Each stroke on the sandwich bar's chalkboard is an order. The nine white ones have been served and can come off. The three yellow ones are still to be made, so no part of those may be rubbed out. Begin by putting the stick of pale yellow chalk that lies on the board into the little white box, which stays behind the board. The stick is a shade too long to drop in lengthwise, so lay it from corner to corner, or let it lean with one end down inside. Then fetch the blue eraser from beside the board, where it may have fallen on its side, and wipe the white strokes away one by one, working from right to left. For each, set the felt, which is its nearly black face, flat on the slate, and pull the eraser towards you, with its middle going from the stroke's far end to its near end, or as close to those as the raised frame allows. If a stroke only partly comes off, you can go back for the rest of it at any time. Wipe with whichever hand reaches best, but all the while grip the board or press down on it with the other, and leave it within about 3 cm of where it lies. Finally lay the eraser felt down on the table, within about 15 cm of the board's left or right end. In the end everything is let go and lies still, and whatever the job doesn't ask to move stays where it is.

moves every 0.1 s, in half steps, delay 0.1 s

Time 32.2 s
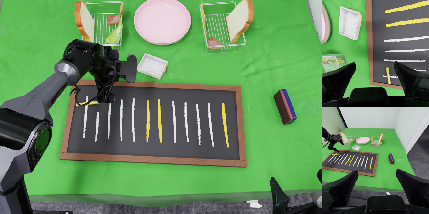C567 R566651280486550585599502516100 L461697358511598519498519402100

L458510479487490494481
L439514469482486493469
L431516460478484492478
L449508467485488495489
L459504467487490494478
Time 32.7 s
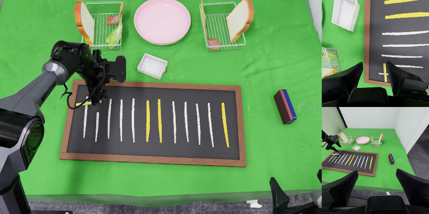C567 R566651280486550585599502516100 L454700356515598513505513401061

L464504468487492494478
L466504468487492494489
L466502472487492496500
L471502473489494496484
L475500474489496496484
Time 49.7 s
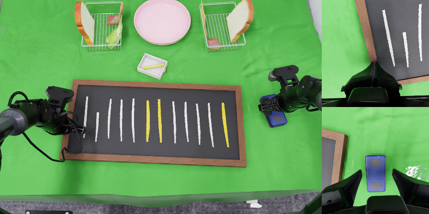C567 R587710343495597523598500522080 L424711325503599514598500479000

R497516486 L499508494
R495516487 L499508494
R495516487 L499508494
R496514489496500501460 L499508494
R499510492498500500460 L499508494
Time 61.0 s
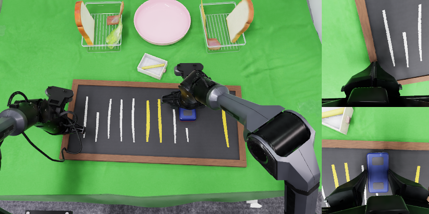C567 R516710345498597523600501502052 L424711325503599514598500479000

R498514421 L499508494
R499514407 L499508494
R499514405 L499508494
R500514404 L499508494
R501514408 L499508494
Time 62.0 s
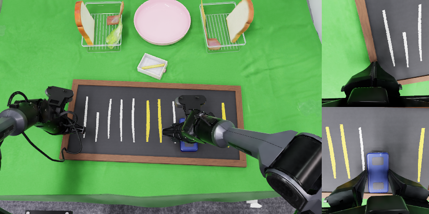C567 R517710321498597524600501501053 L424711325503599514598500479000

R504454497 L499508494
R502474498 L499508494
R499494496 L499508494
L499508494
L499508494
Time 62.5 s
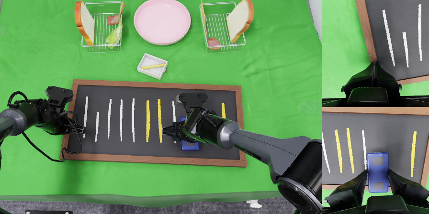C567 R517704319498597524600502502053 L424711325503599514598500479000

L499508494
L499508494
L499508494
L499508494
L499508494
L499508494
L499508494
L499508494
R487502527 L499508494
R473502554 L499508494
R467506561 L499508494
R471510564 L499508494
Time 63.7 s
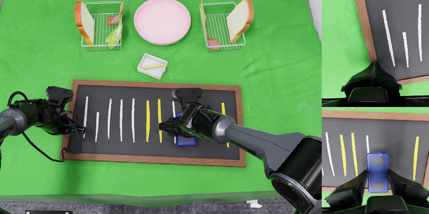C567 R513703324497597525600502503053 L424711325503599514598500479000

R473510564 L499508494
R474510568 L499508494
R472510568 L499508494
R483520570 L499508494
R493532572 L499508494
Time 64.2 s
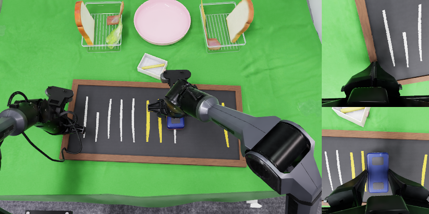C567 R506704338497597525600502503053 L424711325503599514598500479000

R503542550 L499508494
R509546527 L499508494
R505532495 L499508494
R500518476 L499508494
R500514447 L499508494
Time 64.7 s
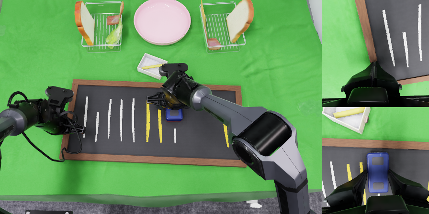C567 R506710345499597523600501502053 L424711325503599514598500479000

R504514422 L499508494
R504514410498498500490 L499508494
R505514407 L499508494
R506514409 L499508494
R507514409 L499508494
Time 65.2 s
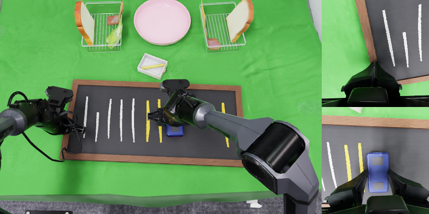C567 R506710331498597523600502503053 L424711325503599514598500479000

R506514422 L499508494
R507512438 L499508494
R506508464 L499508494
R507504484 L499508494
R507504495498502498521 L499508494
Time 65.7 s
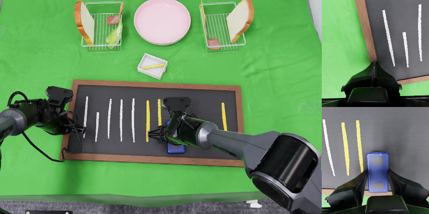C567 R507710319498597523600502503052 L424711325503599514598500479000

R505504495498502498521 L499508494
R505504495500502500518 L501478494
R504504497 L503450493
R506476497 L523436492498498500514
R511450496 L544430494500496500508
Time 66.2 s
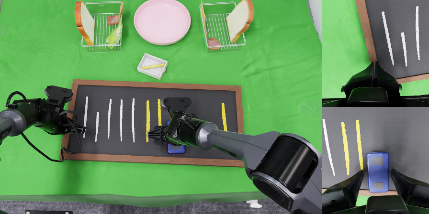C567 R507710319498597523600502503072 L425710324503599514598500479000

R536444495498498498491 L567450498502494502509
R556452496495496497491 L579468498504492501500
R577476498495494497484 L585478496504492499510
R593496495493494497488 L587480496504490499507
R597508494493494497484 L587480500504490499511
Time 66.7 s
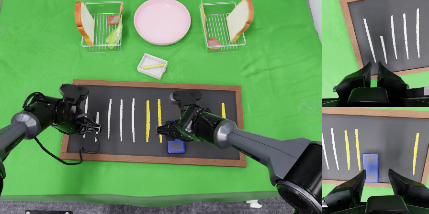C567 R515700319497597523600502504056 L439703322503599514598500483017

R593508495494494499489 L587482500504490499508
R587506500496494501484 L585486498502490502511
R586506500498494500489 L584490494500490502508
R586506500498492500484 L584490494500490502511
R586506500498492500488 L584488494502490502508
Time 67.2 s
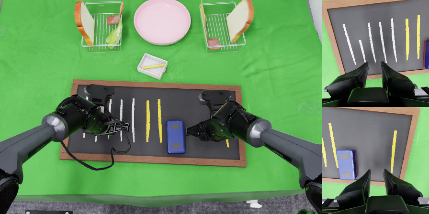C567 R534700318498598518600501508030 L458701321503599517599499488034

R587506500496492501484 L584488494502490502511
R587506500496494501489 L585488496502490502508
R586512500498494500489 L585488496502490502511
R583520499498494500493 L585488496502490502508
R559544499500494500493 L584486494502490502511
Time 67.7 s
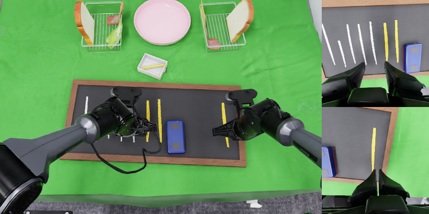C567 R552701318498599514599501511005 L477701320503598518600498494052

R535564500 L584486494502490502508
R514564501 L584486494503492504511
R506556501 L579486496503492504508
R504536499 L552488496503494504500
R504522499 L544488498503494504508
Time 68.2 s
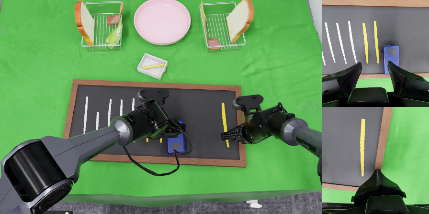C567 R557710318496599514599502513000 L495700319502598519600498499068

R504514497 L540488499503494504507
R506510497 L540486499502494502500
R506510497 L535486500
R505510495 L518486501
R503508495 L516488501501496504506
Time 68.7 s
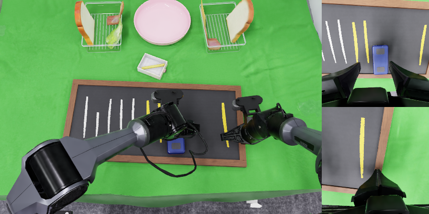C567 R557711318496599515599502514000 L503700318502598520600498502075

R504508497 L514488499501496504506
R504508497 L516488499
R504508497 L516486499
R504508497 L516486501
R504508497 L516486501502496502500
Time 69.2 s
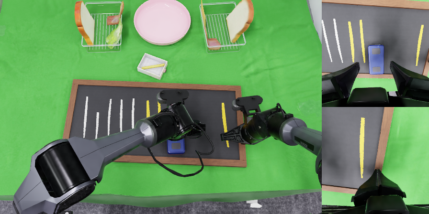C567 R557711318496599515599502514000 L507700318501598520600499503080

R504506497 L512488500
R504506497 L506488499
R504508497 L500488500
R504508497 L498486502
R504508497 L498486502
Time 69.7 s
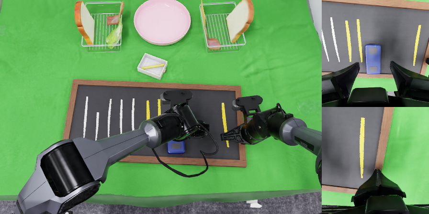C567 R557711318496599515599502514000 L509700318500598520600499504080

R504508497 L498488502
R504508497 L500492502
R504508497 L500494502
R504508497 L500496500
R504506497
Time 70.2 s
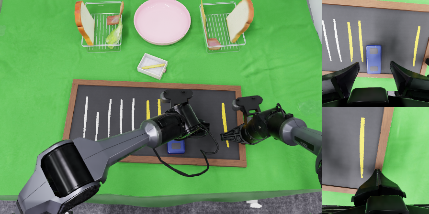C567 R557711318496599515599502514000 L509699318499598520600500505080

R504506497
R504508497
R504508497
R504506497
R504508497 L498518502
R504508497 L497538505
R504508497 L494552503
R504506497 L494560503
R504508497 L494558503
R504508497 L497552505
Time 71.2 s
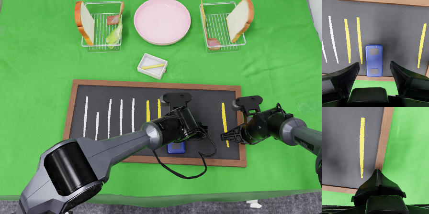C567 R557711318496599515599502514000 L508704318499598521600500504080

R504506497 L497536505
R504508497 L496524503
R504508497 L496516503
R504508497 L496516503
R504506497 L496514503
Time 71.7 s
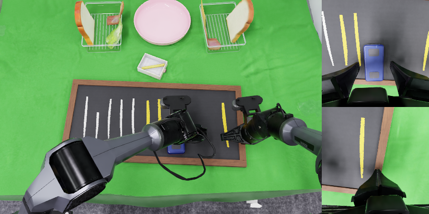C567 R557711318496599515599502514000 L508708318499598521600500504080

R504508497 L496514503
R504508497 L496514501500500500460
R504508497 L496510501500500500460
R504508497 L498506502500500500460
R504506497 L498502502500500500460
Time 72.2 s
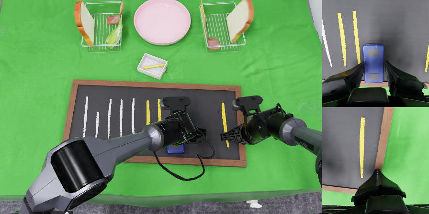C567 R557711318496599515599502514000 L508710318499598521600500504053

R504506497 L491478506500500500460
R504508497 L486454511498500500460
R504508497 L464454527
R504508497 L450458540
R504508497 L444470549
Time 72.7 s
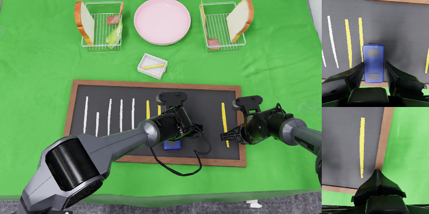C567 R557711318496599515599502514000 L504707321499598521600500505052

R504506497 L438480550
R504506497 L438484548
R504508497 L442482549502502498490
R504508497 L444482551
R504508497 L447482553
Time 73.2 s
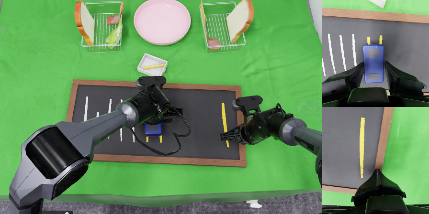C567 R557711318496599515599502514000 L491705331497598519600502506052

R504508497 L468482534
R504508497 L471482532
R504508497 L475482529501502496490
R504506497 L473482531
R504506497 L484482523503500495490
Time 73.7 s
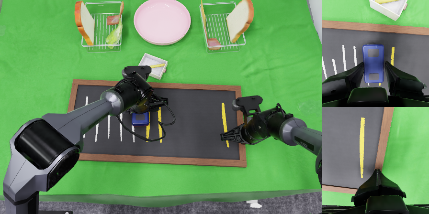C567 R557711318496599515599502514000 L480705340497598519600502506052

R504508497 L490482522503500495490
R504508497 L494480521503502493490
R504506497 L494480521503502493490
R504508497 L496480521503502495490
R504508497 L498480521505502495490
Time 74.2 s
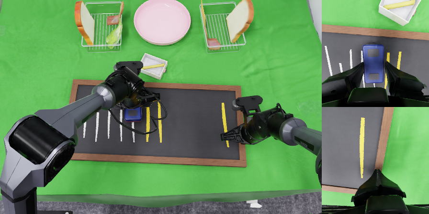C567 R557711318496599515599502514000 L476706343497598518600502506052

R504508497 L499480518505502495490
R504508497 L499482518503502495490
R504508497 L499482518503502495490
R504506497 L503482516503502495490
R504506497 L508484509
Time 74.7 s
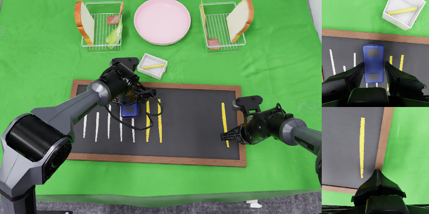C567 R557711318496599515599502514000 L473705346497598519600502507052

R504508497 L511484506
R504508497 L511486506
R504508497 L511486506
R504508497 L513486506
R504508497 L511488504
R504506497 L506490501
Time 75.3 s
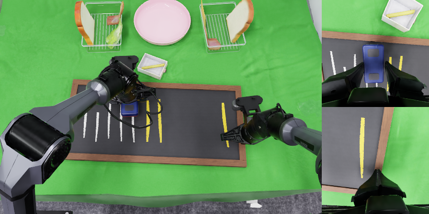C567 R557711318496599515599502514000 L473704347498598519600501506052

R504506497 L502494500
R504508497 L500494500
R504508497 L500494500
R504508497 L500496500
R504508497
R504508497
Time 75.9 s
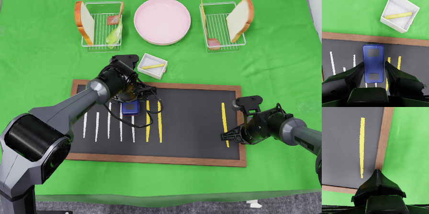C567 R557711318496599515599502514000 L474703347499598520600500506052

R504506497
R504508497 L504518497
R504508497 L507538497
R504506497 L507550497
R504508497 L506560497
R504508497 L503548481
R504508497 L500532467
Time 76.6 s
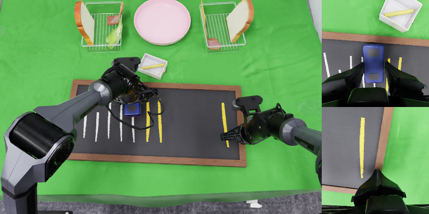C567 R557711318496599515599502514000 L475708347500598520600499506052

R504506497 L502522443
R504508497 L502514422
R504508497 L502514412
R504506497 L501514408
R504506497 L501514408
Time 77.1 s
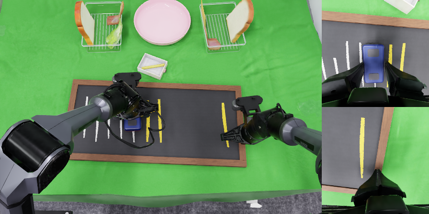C567 R557711318496599515599502514000 L475709335500598520600499506052

R504508497 L502514410
R504508497 L500514425
R504506497 L499512439498500500490
R504508497 L496486476
R504508497 L493462505
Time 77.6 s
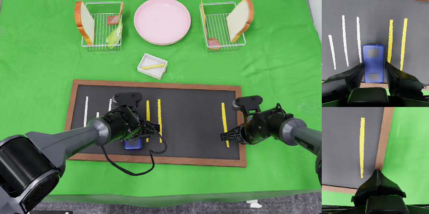C567 R557711318496599515599502514000 L476709321500598521600499506052

R504508497 L479466539
R504506497 L467480563
R504506497 L462498570
R504508497 L461508572
R504508497 L460514570
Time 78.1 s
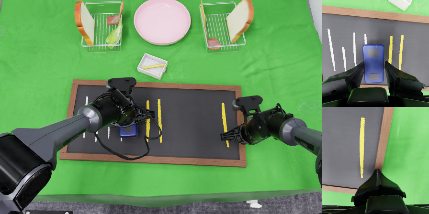C567 R557711318496599515599502514000 L473703329501598522600498506051

R504508497 L462514568
R504506497 L472524568
R504506497 L484536568
R504508497 L492548544
R504508497 L496552521
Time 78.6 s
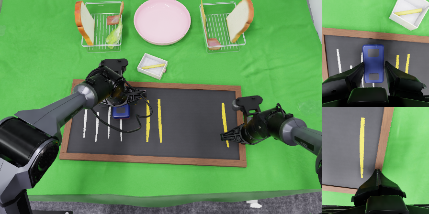C567 R557711318496599515599502514000 L466705346500598521600499506051

R504508497 L500540490
R504508497 L505526475
R504508497 L504518446
R504506497 L504514422
R504508497 L502514410
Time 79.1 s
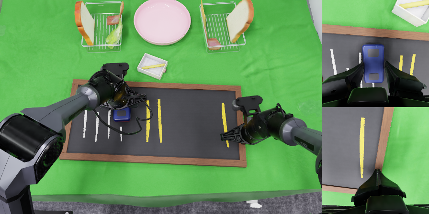C567 R557711318496599515599502514000 L467709342500598520600499505052

R504508497 L501514408
R504508497 L499514407
R504508497 L500514411
R504508497 L498512437
R504508497 L497512452
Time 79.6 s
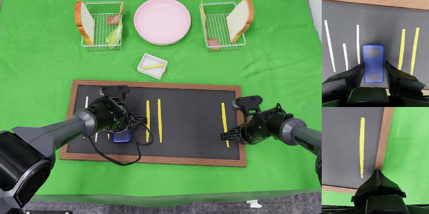C567 R557711318496599515599502514000 L467709326500598520600499505052

R504508497 L496512458
R504506497 L495480472
R504508497 L494450491
R504508497 L494456499
R504508497 L496476499
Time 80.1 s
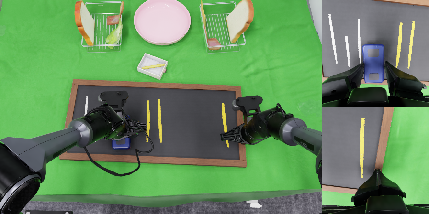C567 R557711318496599515599502514000 L468706321501598521600498506051

R504508497 L495498497
R504506497 L498502498
R504508497
R504508497
R504508497
R504508497
R504506497
R504508497
R504508497
R504508497
R504508497
R504508497 L487504527
R504506497 L473506554498502502490
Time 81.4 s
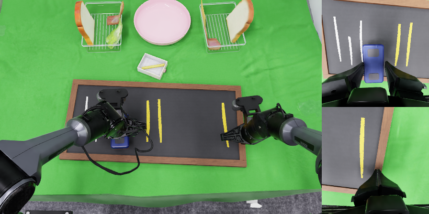C567 R557711318496599515599502514000 L467703321500598520600499505052

R504508497 L467508565
R504508497 L467510565
R504508497 L467510563
R504508497 L465510565496504501490
R504508497 L466510567
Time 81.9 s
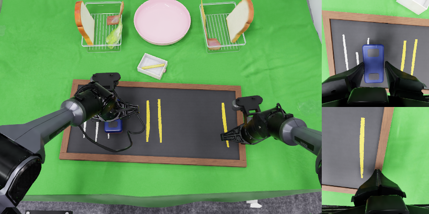C567 R557711318496599515599502514000 L461704334499598520600500505052

R504508497 L476520570
R504508497 L489530571
R504508497 L497540547
R504506497 L500544522500502502490
R504506497 L502530489
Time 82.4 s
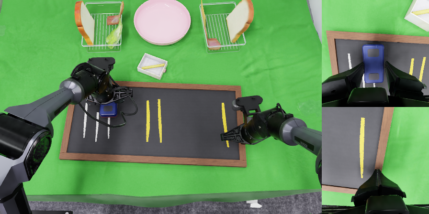C567 R557711318496599515599502514000 L456708347499598518600500504052

R504508497 L505516475
R504508497 L506514444
R504508497 L507514417
R504506497 L504516404
R504506497 L500514400
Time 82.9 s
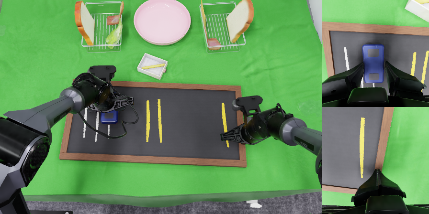C567 R557711318496599515599502514000 L457710340500598520600499503051

R504508497 L499514398
R504508497 L497514399
R504508497 L498514415
R504508497 L497514429
R504506497 L494488467
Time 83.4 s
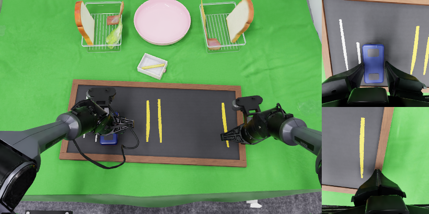C567 R557711318496599515599502514000 L458710324500598521600499503051

R504508497 L493462495494500501490
R504508497 L480464532496498501490
R504508497 L470474558
R504508497 L463488572
R504508497 L461500574500498500490
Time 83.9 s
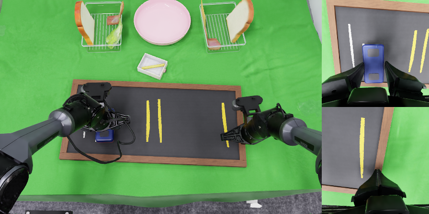C567 R557711318496599515599502514000 L455704328499598519600500504051

R504508497 L461504572
R504506497 L460506570496498503490
R504506497 L474516570
R504508497 L487528570
R504508497 L494538546
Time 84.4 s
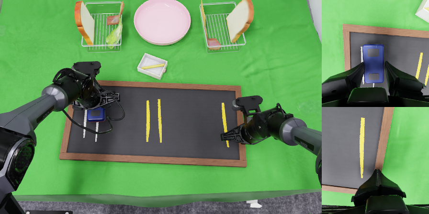C567 R557711318496599515599502514000 L447705344499598519600500506051

R504508497 L498542521
R504506497 L502530489
R504508497 L508516476
R504508497 L506516446
R504508497 L505514420
